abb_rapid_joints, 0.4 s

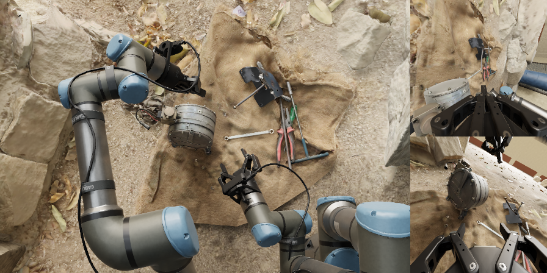R joints -14 -95 -158 7 40 32, 405 -74 118, 83 8 -56, 33 -87 37, 85. L joints -92 -128 -61 -111 51 32, 618 -25 233, -41 -64 -66, -20 -64 74, 0. Camera 352 33 1439, 11 -3 -99, -25 -97 0
T_ROB_R: MoveAbsJ [-13.6,-94.6,-157.6,6.8,39.7,32.5], vmax, fine, tool0;
T_ROB_R: g_MoveTo 85.3;
T_ROB_L: MoveAbsJ [-92.3,-128.2,-61.4,-111.4,50.9,32.0], vmax, fine, tool0;
T_ROB_L: g_MoveTo 0.0;

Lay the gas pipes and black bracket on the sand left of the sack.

T_ROB_R: MoveAbsJ [-19.4,-98.5,-155.2,12.6,42.5,25.8], vmax, fine, tool0;
